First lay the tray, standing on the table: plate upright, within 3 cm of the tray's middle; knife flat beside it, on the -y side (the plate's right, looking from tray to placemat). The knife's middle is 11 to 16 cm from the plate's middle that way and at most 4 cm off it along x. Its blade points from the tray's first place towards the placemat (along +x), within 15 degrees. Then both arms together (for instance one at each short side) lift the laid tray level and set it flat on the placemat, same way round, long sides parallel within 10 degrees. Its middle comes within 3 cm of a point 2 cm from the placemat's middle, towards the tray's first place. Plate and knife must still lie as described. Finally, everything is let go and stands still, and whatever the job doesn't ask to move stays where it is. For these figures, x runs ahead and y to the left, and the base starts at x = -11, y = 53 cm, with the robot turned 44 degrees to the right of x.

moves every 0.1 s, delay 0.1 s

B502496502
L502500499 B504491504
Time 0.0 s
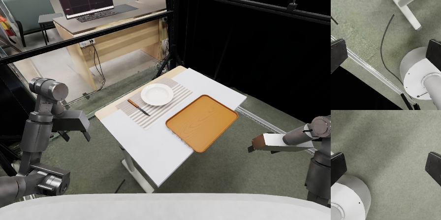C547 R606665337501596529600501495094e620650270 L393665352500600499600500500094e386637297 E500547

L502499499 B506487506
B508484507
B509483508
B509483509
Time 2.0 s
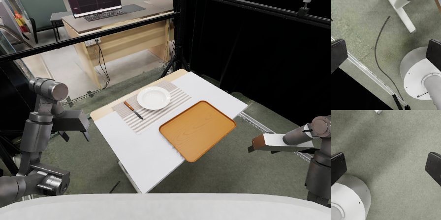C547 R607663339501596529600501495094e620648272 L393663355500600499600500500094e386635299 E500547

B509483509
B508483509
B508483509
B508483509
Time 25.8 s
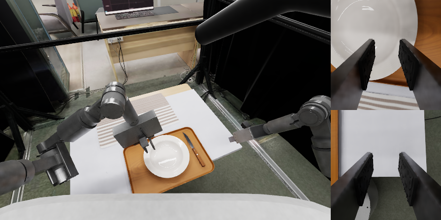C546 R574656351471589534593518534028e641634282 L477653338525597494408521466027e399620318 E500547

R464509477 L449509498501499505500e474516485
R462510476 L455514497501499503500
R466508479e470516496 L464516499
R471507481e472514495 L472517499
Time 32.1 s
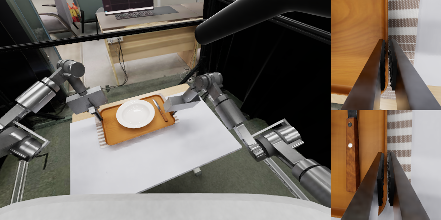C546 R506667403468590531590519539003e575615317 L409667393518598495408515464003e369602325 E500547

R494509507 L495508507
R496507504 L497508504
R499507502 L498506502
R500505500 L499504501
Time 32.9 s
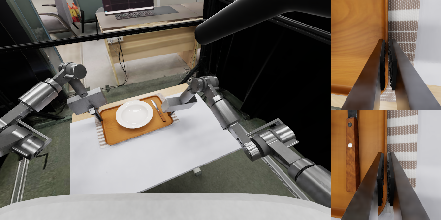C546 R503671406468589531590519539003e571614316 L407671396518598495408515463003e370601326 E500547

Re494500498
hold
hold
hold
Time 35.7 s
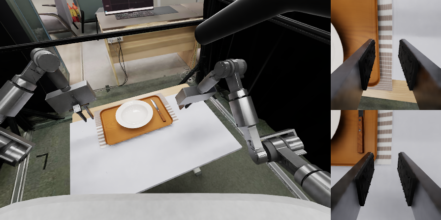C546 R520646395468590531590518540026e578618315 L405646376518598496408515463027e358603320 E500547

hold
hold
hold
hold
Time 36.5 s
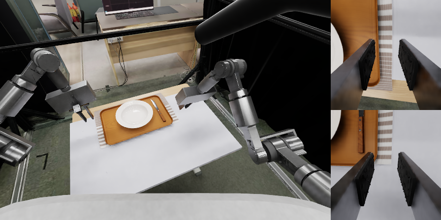C546 R520646395468590531590518540026e578618314 L405646376518598496408515463027e358603320 E500547

done
